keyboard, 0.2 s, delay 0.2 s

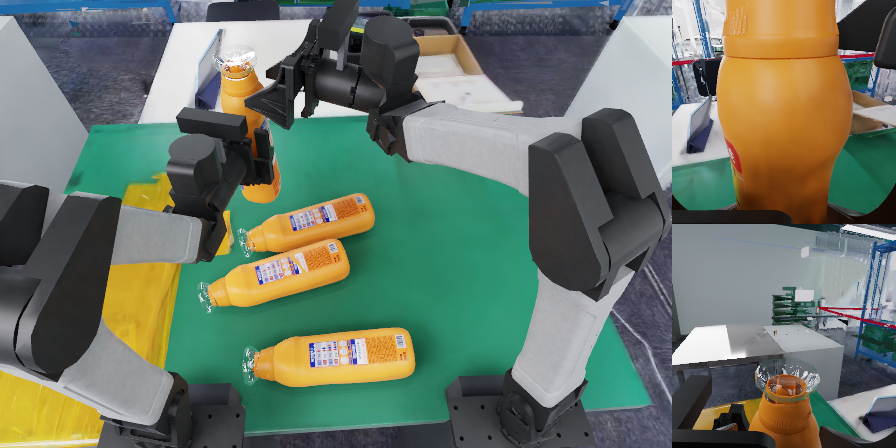R -104 366 509, -95 -7 30, 30 2 95, 74. L -142 501 521, 21 9 97, 98 -1 -21, 62. Camera 736, 1 81 58, 100 -1 0

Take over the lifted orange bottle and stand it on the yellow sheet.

L> a19 f3 w3 k1 q3 x40
